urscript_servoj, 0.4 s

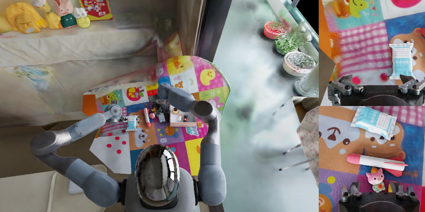R joints 33 83 -91 53 43 -11 -56, 593 47 74, -1 27 -96, 93 35 9, 66. L joints -46 -31 87 -109 -150 32 -66, 487 296 152, 27 14 -95, 4 -99 -13, 102. Camera -92 -16 1348, 50 2 -86, 0 -100 -2
servoj([0.5734, 1.4554, -1.5897, 0.9194, 0.7502, -0.1943, -0.9699]) # right
rq_move(93) # right
servoj([-0.7975, -0.5359, 1.5182, -1.8977, -2.6155, 0.5598, -1.1500]) # left
rq_move(3) # left

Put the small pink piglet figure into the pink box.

servoj([0.4753, 1.4983, -1.5618, 0.8327, 0.6887, -0.1778, -0.9506]) # right
rq_move(90) # right
rq_move(0) # left
